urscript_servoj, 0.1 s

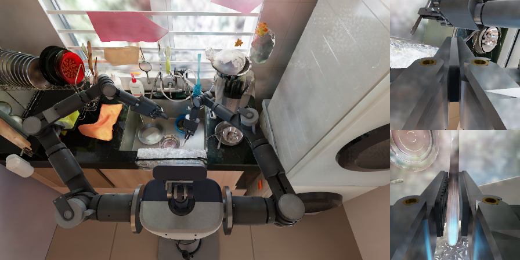R joints 0 105 -15 -30 114 78 62, 539 13 -20, -7 19 -98, -34 -93 -16, 10. L joints -29 55 8 -91 55 -63 108, 477 116 280, 19 -59 -79, 25 -75 62, 0. Camera -183 -45 1167, 55 0 -84, 2 -100 1
servoj([-0.0013, 1.8394, -0.2657, -0.5184, 1.9907, 1.3573, 1.0798]) # right
rq_move(222) # right
servoj([-0.5097, 0.9551, 0.1368, -1.5821, 0.9521, -1.0918, 1.8859]) # left
rq_move(255) # left

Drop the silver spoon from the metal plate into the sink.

servoj([-0.0035, 1.8433, -0.2646, -0.5031, 1.9923, 1.3662, 1.0725]) # right
rq_move(127) # right
servoj([-0.5068, 0.9604, 0.1391, -1.5818, 0.9549, -1.0866, 1.8850]) # left
